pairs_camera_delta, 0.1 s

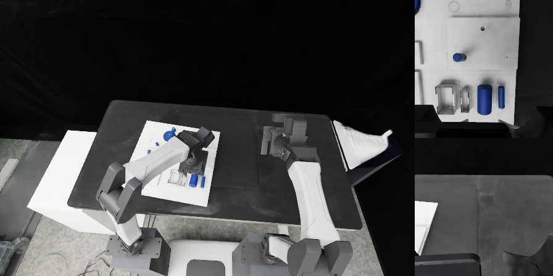R 249 41 836, 1 -20 98, 100 5 0, 72. L -60 153 890, 1 38 93, 98 17 -8, 48. Camera 913, 3 -56 -83

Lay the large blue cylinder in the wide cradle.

R: position x=+0 y=+0 z=+0 rotation rx=-0.1 ry=+0.0 rz=+0.1 | L: position x=+1 y=+11 z=+29 rotation rx=+0.2 ry=+0.4 rz=-0.1 grip=-1
